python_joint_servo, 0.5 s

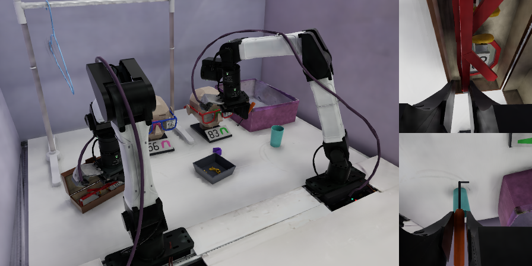R joints 36 113 102 -80 10 -42, 308 -146 153, 8 -15 -99, 97 -20 11, 13. L joints 4 94 51 -40 -1 -106, 296 296 29, 11 2 -99, 93 34 11, 17. Camera -466 417 610, 78 -39 -49, -45 -89 1
right.servo_j([0.634, 1.978, 1.772, -1.392, 0.174, -0.729])
right.gripper.move(0.013)
left.servo_j([0.071, 1.633, 0.882, -0.701, -0.025, -1.852])
left.gripper.move(0.017)

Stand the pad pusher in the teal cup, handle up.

right.servo_j([0.547, 1.891, 1.561, -1.483, 0.390, -0.908])
right.gripper.move(0.000)
left.servo_j([0.071, 1.633, 0.881, -0.701, -0.025, -1.852])
left.gripper.move(0.016)
